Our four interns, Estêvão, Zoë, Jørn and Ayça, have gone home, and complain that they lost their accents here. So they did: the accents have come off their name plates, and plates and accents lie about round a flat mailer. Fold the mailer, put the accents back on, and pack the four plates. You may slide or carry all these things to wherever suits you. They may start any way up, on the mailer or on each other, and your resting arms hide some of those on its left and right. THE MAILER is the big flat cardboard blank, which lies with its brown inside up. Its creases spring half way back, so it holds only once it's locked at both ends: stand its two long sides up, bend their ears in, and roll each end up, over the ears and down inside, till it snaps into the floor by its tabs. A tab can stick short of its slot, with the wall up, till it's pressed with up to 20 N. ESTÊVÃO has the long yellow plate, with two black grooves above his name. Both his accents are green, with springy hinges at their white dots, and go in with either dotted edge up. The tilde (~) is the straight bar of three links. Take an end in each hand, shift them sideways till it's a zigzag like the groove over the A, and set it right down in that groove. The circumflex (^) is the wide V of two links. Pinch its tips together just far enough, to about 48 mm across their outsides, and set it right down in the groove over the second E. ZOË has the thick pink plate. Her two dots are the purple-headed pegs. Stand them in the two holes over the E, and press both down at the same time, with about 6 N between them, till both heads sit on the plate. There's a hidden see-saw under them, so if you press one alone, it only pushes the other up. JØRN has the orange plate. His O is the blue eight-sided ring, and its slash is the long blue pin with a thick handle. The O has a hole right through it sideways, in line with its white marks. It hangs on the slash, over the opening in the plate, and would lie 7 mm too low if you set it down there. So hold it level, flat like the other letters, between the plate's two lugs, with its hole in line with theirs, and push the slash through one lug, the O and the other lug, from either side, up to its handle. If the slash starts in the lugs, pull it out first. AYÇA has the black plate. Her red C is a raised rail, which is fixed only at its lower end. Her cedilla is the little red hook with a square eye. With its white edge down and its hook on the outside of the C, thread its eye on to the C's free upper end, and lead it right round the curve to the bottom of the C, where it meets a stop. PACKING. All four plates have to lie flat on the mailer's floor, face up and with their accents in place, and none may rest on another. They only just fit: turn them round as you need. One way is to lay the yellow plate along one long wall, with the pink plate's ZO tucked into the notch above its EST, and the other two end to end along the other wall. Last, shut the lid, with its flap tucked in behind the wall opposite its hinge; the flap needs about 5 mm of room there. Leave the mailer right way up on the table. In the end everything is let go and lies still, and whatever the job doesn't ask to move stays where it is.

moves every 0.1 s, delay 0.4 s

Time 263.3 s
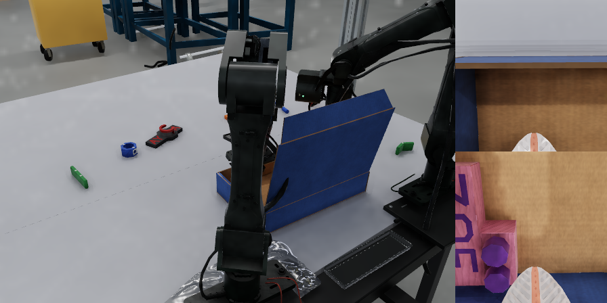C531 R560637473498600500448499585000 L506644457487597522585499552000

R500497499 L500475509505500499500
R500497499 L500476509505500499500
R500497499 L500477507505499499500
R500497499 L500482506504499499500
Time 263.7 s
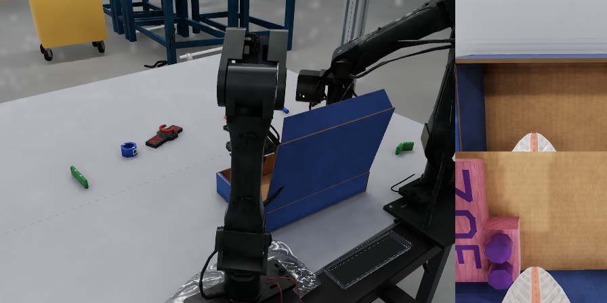C531 R560637473499600500448499585000 L506638457487597521585500552000

R500497499 L500485506503499499500
R500497499 L500489505
R499497500 L500490505502500499500
R498497500 L500490505
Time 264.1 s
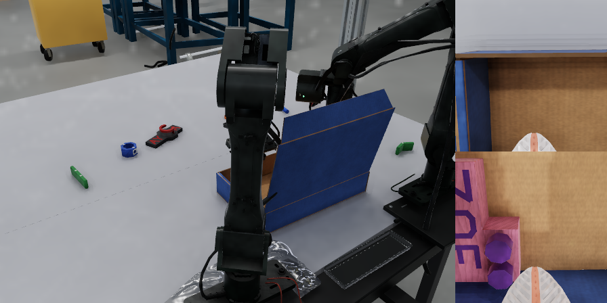C531 R560637473499600500448499585000 L506636457487597521586500552000

R498497500 L500490505
R498497500 L500490506
R498497500 L500490505
R498497500 L500490505
R498497500 L500490505
R498497500 L500490505
R498497501 L500490505
R498497501 L500490506503499499500
R498497501 L500491506503499499500
R497497501 L500493504
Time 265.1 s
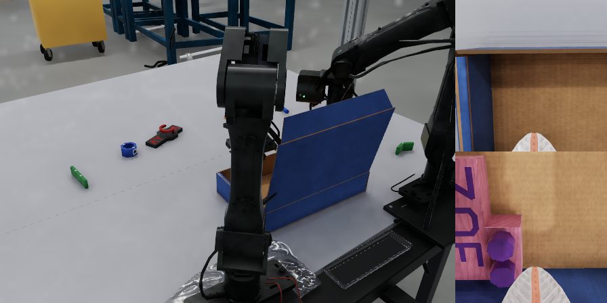C531 R561637473500600500448500585000 L506636456487597520586501552000

R497497501 L500494503
R498497501 L500494503
R497497501 L500494503
R498497501 L500494503
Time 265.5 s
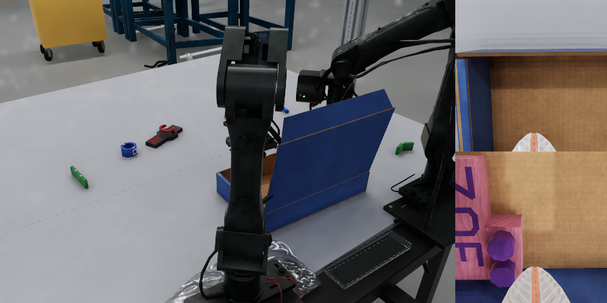C531 R561637473500600500448500585000 L506635457487597521586501552000

R497497501 L500495502
R497497501 L500498501
R497497501
R497497501
R497497501
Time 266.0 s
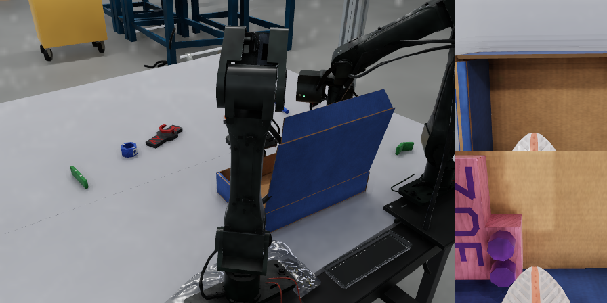C531 R561637473500600500448500585000 L506634457487597522586500552000

R498498500
R499498500
hold
hold
hold
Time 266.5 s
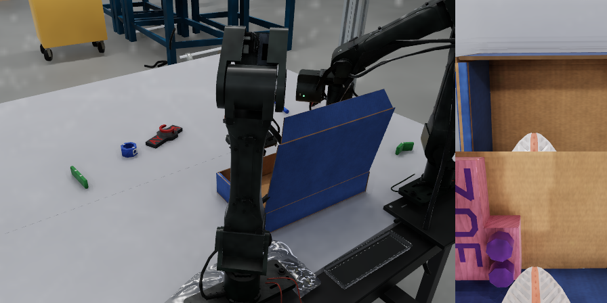C531 R561636473499600500448500585000 L506634457487597522586500552000

R503491503500503500507
R506483505500505500507
R511466509501510501511
R516453514501516502508
R518447517501519503512
R518447518501520503509
R521466519501521502514
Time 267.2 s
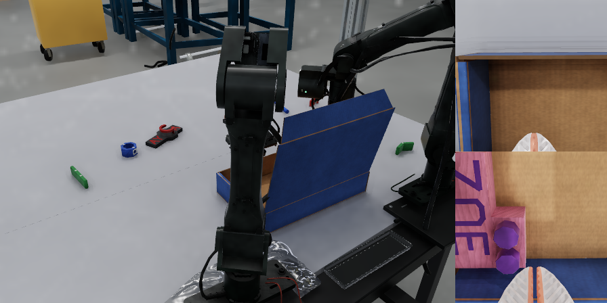C531 R563632473501600500449501586005 L506634457487597522585499552000

R522483519501522501511
R527502519500524500516
R529513519500525499511
R533521517499525498516
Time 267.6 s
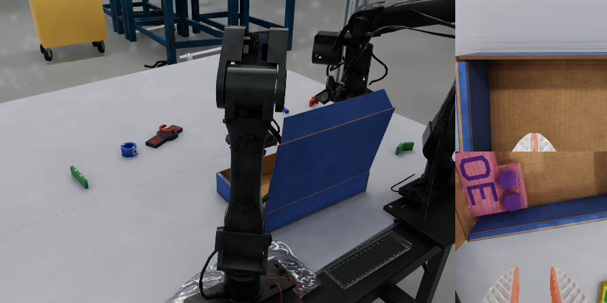C531 R571612478499600501469499595024 L506634457487597522585499552000

R533525517498524498511
R533525517498524498516
R533525516498524498512
R533525515498523498516
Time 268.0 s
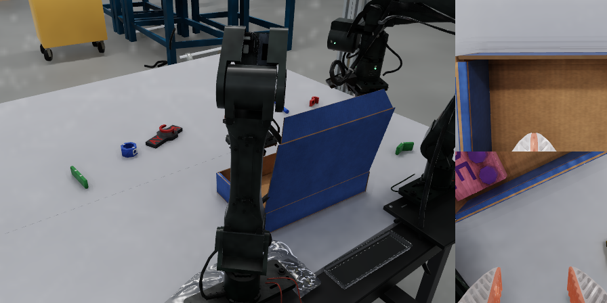C531 R580612485498600502494498600046 L506634457487597522585499552000

R533525514497523498511
R533525514497523498515
R533525514497523499511
R533525513497523499510
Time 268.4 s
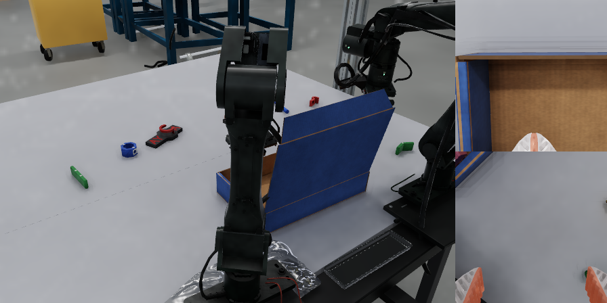C531 R589618491498600503518498598064 L506634457487597522585499552000

R533525512497523499505
R532526511496522499500
R532527511496523499500
R532528510495523499500
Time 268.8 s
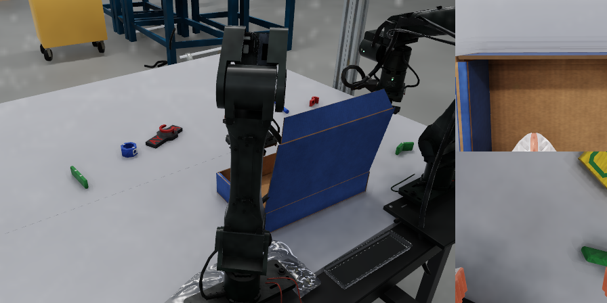C531 R600624498499600503544498590083 L506634457487597522585499552000

R530527508495522500500
R522522503495516500500
R518519501495513500500
R515518501496512500500
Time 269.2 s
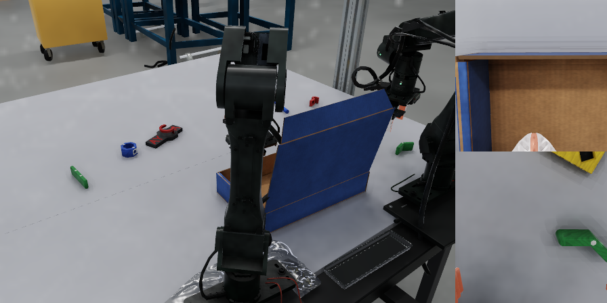C531 R611629505500600505566497575086 L506634457487597522585499552000

R515518501496512501500
R513517499496511501500
R510516497496509501500
R508515496496508501500
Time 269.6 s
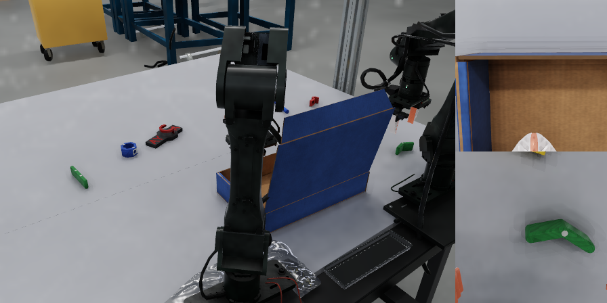C531 R618634509501600504578497563086 L506634457487597522585499552000

R507515495496507501500
R507515496496507501500
R507515495495507501500
R507514495495507501500
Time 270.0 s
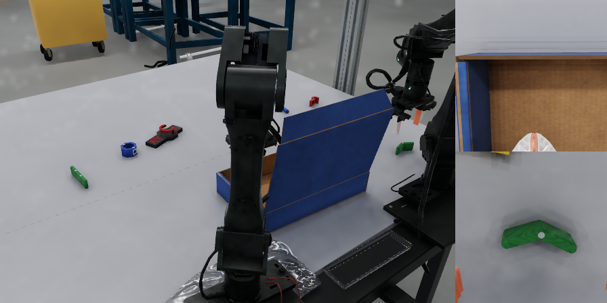C531 R622636512501600504584497555086 L506634457487597522585499552000

R505512495496505501500
R503510495497504501500
R501509495497503501500
R501509495497502501500
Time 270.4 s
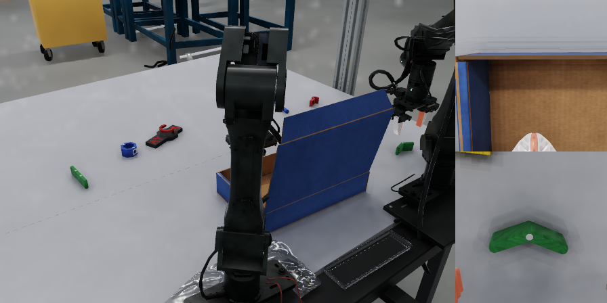C531 R625637512501600504587497550086 L506634457487597522585499552000

R501509495497502501500
R501509495497502501500
R501509495497502501500
R501509495497502501500
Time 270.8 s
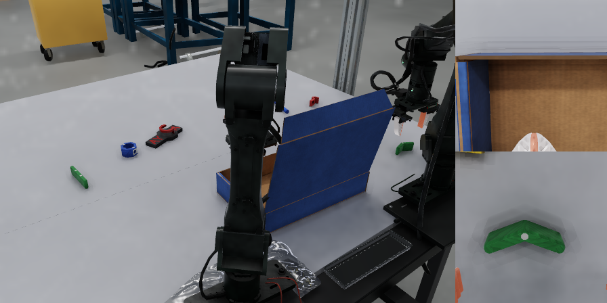C531 R625638512501600503588498548086 L506634457487597522585499552000

R501509495497502501500
R500508494497502501500
R499505495
R499503497
R500502498
R500502498
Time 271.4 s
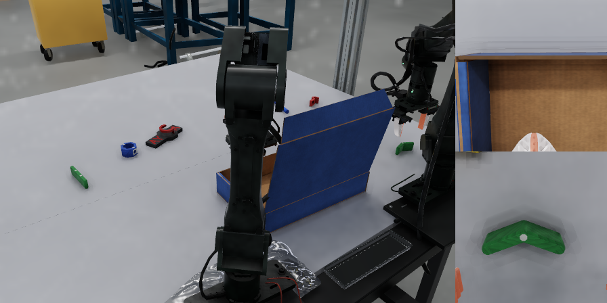C531 R626639512501600501588499547086 L506634457487597522585499552000

R500502498
R500502498
R500502498
R500502499
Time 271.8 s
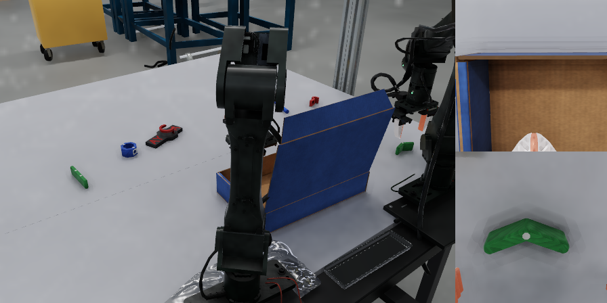C531 R626640512500600501589499546086 L506634457487597522585499552000

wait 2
R498505499
R496509499500499500500
R495512499
R495512499
